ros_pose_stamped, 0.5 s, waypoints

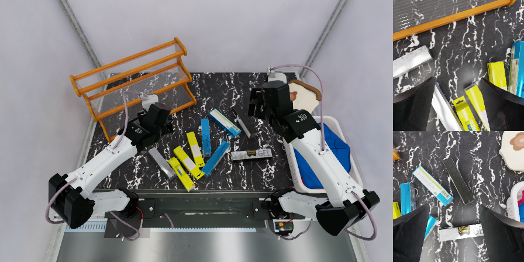R 313 -207 294, 84 1 -54, -3 -100 -5, 68. L 296 179 193, 78 9 -62, 18 -98 9, 63. Camera -170 9 941, 51 2 -86, 1 -100 -2
right_pose: {position: {x: 0.3132, y: -0.2072, z: 0.2940}, orientation: {x: -0.877, y: 0.023, z: -0.480, w: 0.017}}
right_gripper: {position: 0.0681}
left_pose: {position: {x: 0.2963, y: 0.1792, z: 0.1931}, orientation: {x: 0.894, y: 0.100, z: 0.438, w: 0.001}}
left_gripper: {position: 0.0631}

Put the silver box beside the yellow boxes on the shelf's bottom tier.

right_pose: {position: {x: 0.3020, y: -0.2188, z: 0.3030}, orientation: {x: -0.877, y: 0.009, z: -0.481, w: 0.000}}
right_gripper: {position: 0.0677}
left_pose: {position: {x: 0.2165, y: 0.2109, z: 0.1164}, orientation: {x: 0.865, y: 0.283, z: 0.386, w: -0.154}}
left_gripper: {position: 0.0629}
